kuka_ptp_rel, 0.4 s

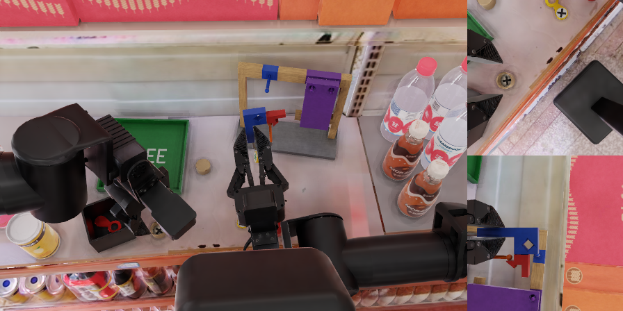R joints 124 -144 -90 -135 -51 9 -89, 439 2 136, 99 11 -2, 12 -99 7, 14. L joints 45 120 53 -142 20 28 -71, 311 176 64, 0 -2 -100, -71 70 -1, 44. Camera 1 -2 852, 49 4 -87, 2 -100 -4

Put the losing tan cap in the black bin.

R: PTP_REL {A1 9.14, A2 -5.85, A3 -6.96, A4 5.38, A5 8.84, A6 2.09, A7 0.78}
R: GRIP(0.4)
L: PTP_REL {A1 -0.19, A2 0.21, A3 -0.18, A4 0.16, A5 0.05, A6 -0.36, A7 -0.30}
L: GRIP(45.9)
